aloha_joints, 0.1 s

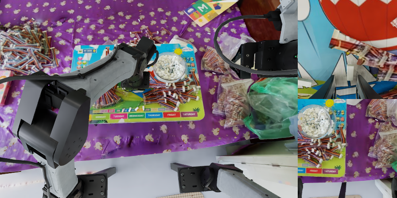R joints -13 78 99 -84 -7 -12, 278 -274 301, 46 2 -89, 1 -100 -1, 98. L joints -33 121 89 -51 -2 -26, 360 9 14, 11 -2 -99, -10 -99 1, 25. Camera 91 -6 612, 33 -5 -94, -6 -100 3
[-0.567, 2.120, 1.545, -0.891, -0.040, -0.460, 0.25, -0.230, 1.361, 1.729, -1.470, -0.122, -0.211, 1.00]

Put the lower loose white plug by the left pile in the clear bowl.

[-0.567, 2.150, 1.593, -0.907, -0.038, -0.459, 0.21, -0.230, 1.361, 1.729, -1.470, -0.122, -0.211, 1.00]
